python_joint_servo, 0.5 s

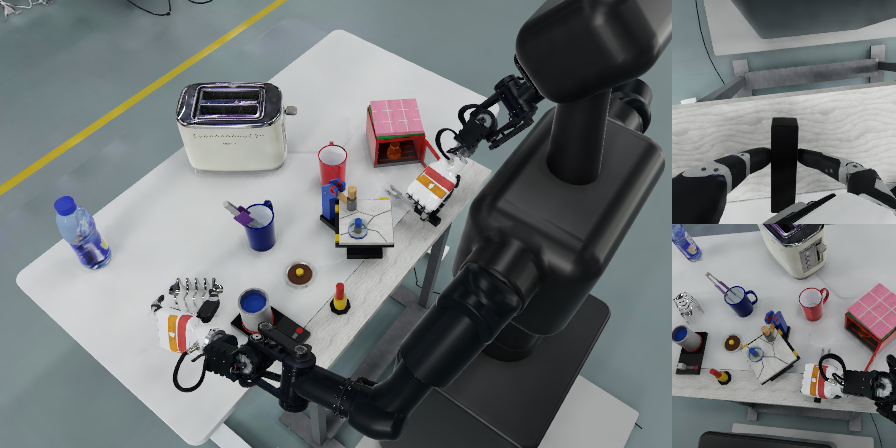R joints 47 -45 -1 95 -138 -10 17, 258 -144 33, -8 6 -100, 9 99 5, 17, tips -16 113 202, -18 154 208, -23 117 143, -43 121 142, -62 127 142. L joints -10 20 -91 -67 88 -3 9, 499 400 125, 59 -69 -42, 76 65 0, 89, tips -1 93 182, 5 204 188, 14 135 130, 34 139 128, 53 146 127. Camera -84 644 1135, 37 -46 -81, -78 -63 0
right.servo_j([0.821, -0.779, -0.016, 1.651, -2.417, -0.167, 0.298])
right.gripper.move(0.017)
right.move_thumb(-0.016, 0.113, 0.202)
right.move_index(-0.018, 0.154, 0.208)
right.move_middle(-0.023, 0.117, 0.143)
right.move_ring(-0.043, 0.121, 0.142)
right.move_little(-0.062, 0.127, 0.142)
left.servo_j([-0.181, 0.343, -1.585, -1.167, 1.534, -0.057, 0.166])
left.gripper.move(0.089)
left.move_thumb(-0.001, 0.093, 0.182)
left.move_index(0.005, 0.204, 0.188)
left.move_middle(0.014, 0.135, 0.130)
left.move_ring(0.034, 0.139, 0.128)
left.move_little(0.053, 0.146, 0.127)

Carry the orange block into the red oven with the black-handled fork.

right.servo_j([0.862, -0.727, -0.121, 1.580, -2.422, -0.241, 0.273])
right.gripper.move(0.000)
right.move_index(-0.018, 0.154, 0.207)
left.gripper.move(0.095)
left.move_thumb(-0.001, 0.094, 0.182)
